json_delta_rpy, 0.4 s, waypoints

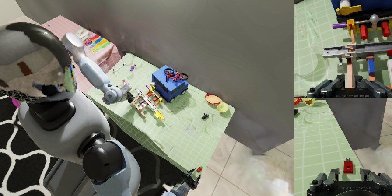R 331 -491 15, 85 -12 -51, -15 -99 -2, 38. L 429 126 94, 57 8 -81, -19 -95 -23, 16. Camera -15 -393 1122, 41 36 -84, 67 -75 0

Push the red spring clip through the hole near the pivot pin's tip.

{"right": {"position": {"x": 6.2, "y": -0.6, "z": -4.7}, "rotation": {"roll": 0.2, "pitch": 0.0, "yaw": -0.1}, "grip": 0.38}, "left": {"position": {"x": -0.2, "y": 0.1, "z": -0.1}, "grip": 0.14}}
